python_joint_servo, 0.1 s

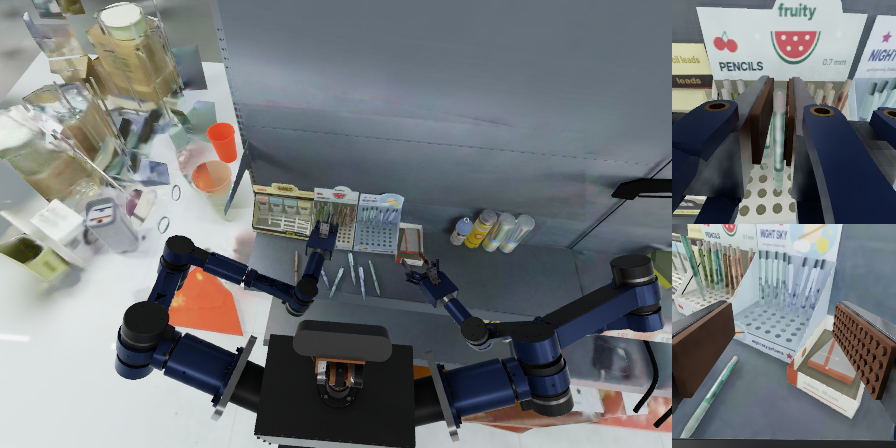R joints -45 22 -141 -44 59 116, 416 -216 148, 83 49 -26, 50 -87 -1, 59. L joints 22 77 -99 7 88 -109, 536 61 172, 94 -13 -30, -13 -99 -1, 8. Camera -187 9 1272, 54 2 -84, 8 -100 2
right.servo_j([-0.786, 0.377, -2.465, -0.769, 1.025, 2.027])
right.gripper.move(0.059)
left.servo_j([0.378, 1.338, -1.731, 0.125, 1.530, -1.894])
left.gripper.move(0.008)

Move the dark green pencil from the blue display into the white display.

right.gripper.move(0.060)
left.servo_j([0.419, 1.340, -1.713, 0.165, 1.505, -1.901])
left.gripper.move(0.000)
